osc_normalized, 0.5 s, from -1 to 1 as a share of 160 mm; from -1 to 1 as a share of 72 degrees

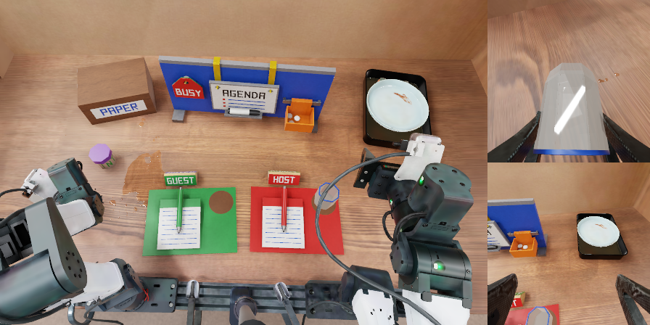R 233 -284 267, 90 -14 -42, -16 -99 -1, 94. L 217 478 52, 23 78 -58, 94 -32 -6, 50. Camera -47 1 799, 45 0 -89, 1 -100 1

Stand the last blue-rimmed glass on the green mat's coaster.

[0.000, 0.000, 0.000, 0.000, 0.000, 0.000, -1.00, -0.018, -0.761, 0.176, -0.348, -0.005, -0.216, 0.80]
